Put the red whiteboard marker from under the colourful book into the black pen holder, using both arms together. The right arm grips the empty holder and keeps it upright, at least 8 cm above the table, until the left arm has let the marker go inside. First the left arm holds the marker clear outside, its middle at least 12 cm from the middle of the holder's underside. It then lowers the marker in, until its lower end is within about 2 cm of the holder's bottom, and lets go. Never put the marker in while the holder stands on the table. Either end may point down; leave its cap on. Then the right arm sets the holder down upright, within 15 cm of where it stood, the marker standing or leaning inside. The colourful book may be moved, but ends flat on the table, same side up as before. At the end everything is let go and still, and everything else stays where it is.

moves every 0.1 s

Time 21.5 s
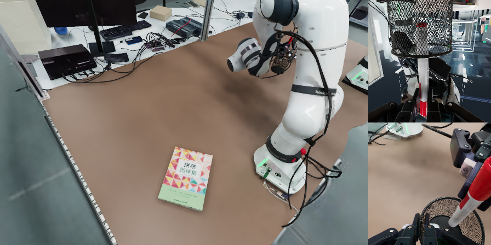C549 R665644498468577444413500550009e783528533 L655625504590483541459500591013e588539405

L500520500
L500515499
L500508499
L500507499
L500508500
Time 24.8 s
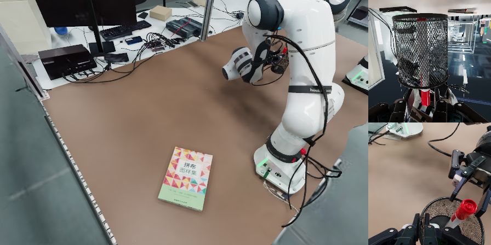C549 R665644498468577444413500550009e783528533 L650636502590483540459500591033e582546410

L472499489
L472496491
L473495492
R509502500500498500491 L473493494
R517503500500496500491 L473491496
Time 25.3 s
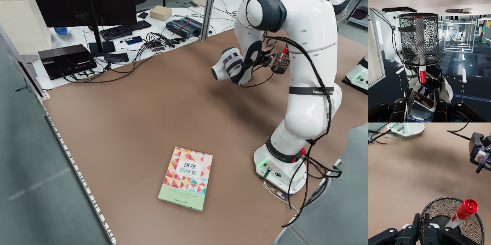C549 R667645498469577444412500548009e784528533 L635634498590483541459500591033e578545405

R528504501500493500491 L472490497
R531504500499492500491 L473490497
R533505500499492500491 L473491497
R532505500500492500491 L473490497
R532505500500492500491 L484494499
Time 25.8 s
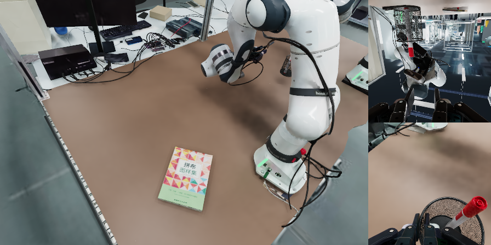C549 R684648498478577440406500534009e792525531 L621629497590483540459500591033e576543401

R533505500499491500491 L496498499
R533505501499491500491 L503502501
R532505501499492500491 L501501501
R533505500500492500491
R533505500500491500491
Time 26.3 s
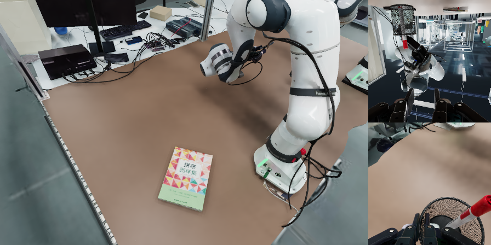C549 R701651498488577437402500519009e799523529 L620629497590483540459500591033e576543401

R532506501500492500491
R531508501500493500491
R530513501500493501491
R527516500499494500491
R519521500499497500491
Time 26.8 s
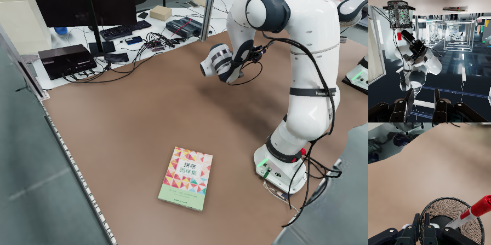C549 R717658499496577436400501507009e802522528 L620629497590483540459500591033e576543401

R512523500
R506519500
R504515498
R502512498
R503513498
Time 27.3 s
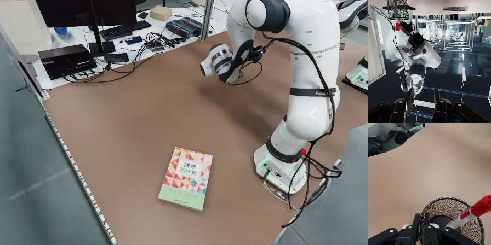C549 R720667499496577436400500506009e797523530 L620629497590483540459500591033e576543401

R502510499
R500506499
R499505499
R499507499
R499508499
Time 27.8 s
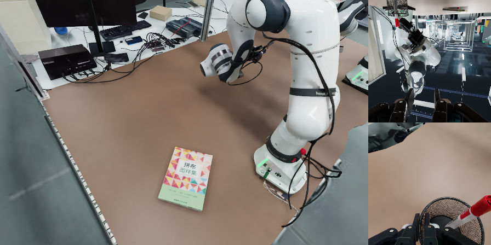C549 R721670499496577436400500506009e794524531 L620629497590483540459500591033e576543401

R499508499
R498505499
R498502499
R499502499
R500502499
hold
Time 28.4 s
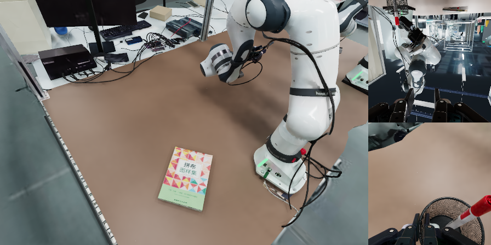C549 R720672499496577436400500506009e792525532 L620629497590483540459500591033e576543401

hold
hold
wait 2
R500501500500500500527
R500501500500500500527
R500501500500500500526
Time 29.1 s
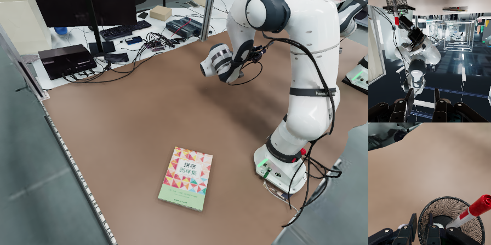C549 R721672499496577436400500506024e792525532 L620629497590483540459500591033e576543401

R500500500500500500517
R499499500500500500507
hold
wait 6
R501488500
R501477500
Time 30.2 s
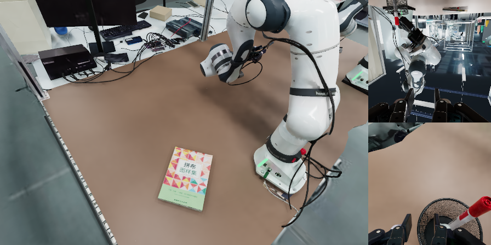C549 R720669499496577436400500506036e794524531 L620629497590483540459500591033e576543401

R501466509
R503465517
R503466527
R503467531
R503468532
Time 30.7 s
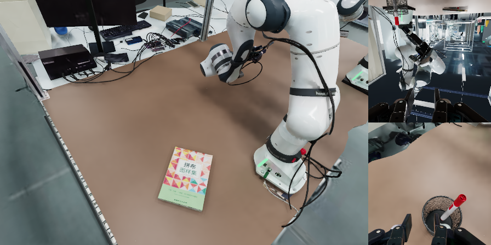C549 R721651510496577436400500507036e810521526 L620629497590483540459500591033e576543401

R503467531
R502481517
R501495504
R500505497
R498502500
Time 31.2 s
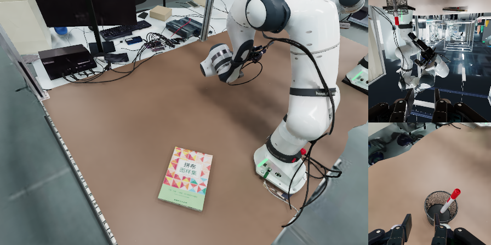C549 R722645516496577436400500506036e815521525 L620629497590483540459500591033e576543401

hold
hold
hold
hold
hold
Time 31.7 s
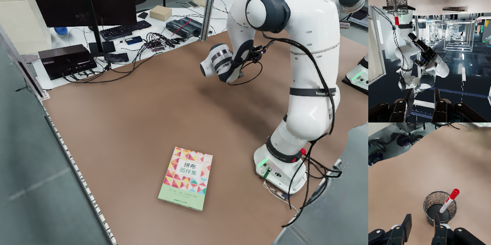C549 R721644516496577436400500506036e814521525 L620629497590483540459500591033e576543401

hold
hold
hold
hold
hold
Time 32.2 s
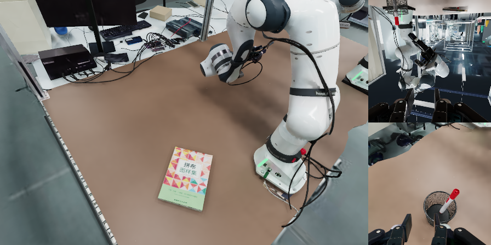C549 R721644516496577436400500506036e814521525 L620629497590483540459500591033e576543401

hold
hold
hold
hold
hold
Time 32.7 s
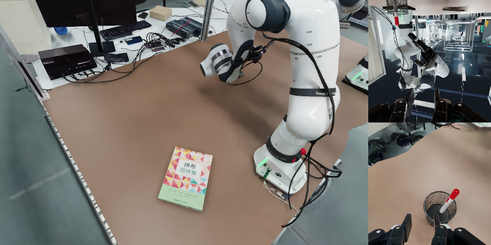C549 R721644516496577436400500506036e814521525 L620629497590483540459500591033e576543401

done
